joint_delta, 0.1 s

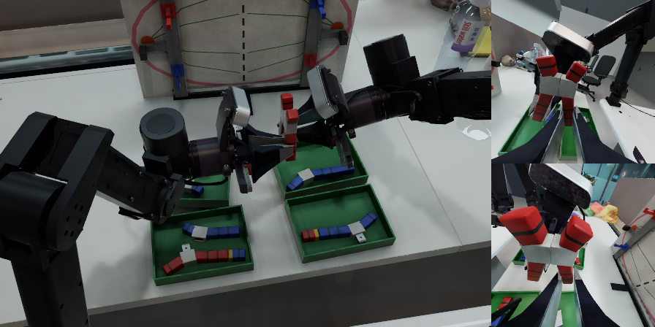R joints 19 100 60 -2 -61 -52, 340 -27 147, 4 95 -32, 98 2 20, 16. L joints -27 107 43 67 62 -13, 299 -16 158, 2 -100 3, -97 -2 24, 16. Camera -148 109 715, 60 -8 -79, -14 -99 0

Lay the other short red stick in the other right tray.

R500500500500499500484 L496492491501494501484
